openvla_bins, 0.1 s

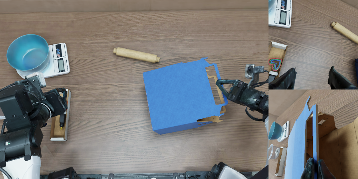R 288 -20 760, -64 -43 64, 65 15 75, 6. L -237 13 704, 14 -45 88, 91 -30 -30, 36. Camera 900, -1 -36 -93

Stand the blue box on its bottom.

118 126 120 129 138 124 0 128 128 128 128 128 128 102
